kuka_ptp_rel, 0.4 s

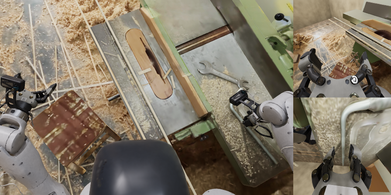R joints -48 4 55 -104 0 -22 88, 318 -487 57, 0 0 -100, 57 -82 0, 45. L joints 82 -84 -124 -126 50 -33 -62, 462 351 160, 94 -25 -25, -26 -97 1, 121. Camera 157 3 1002, 27 -6 -96, -2 -100 6

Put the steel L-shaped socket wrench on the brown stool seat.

R: PTP_REL {A1 -5.83, A2 1.12, A3 4.98, A4 -0.14, A5 0.50, A6 -0.06, A7 -1.20}
R: GRIP(43.8)
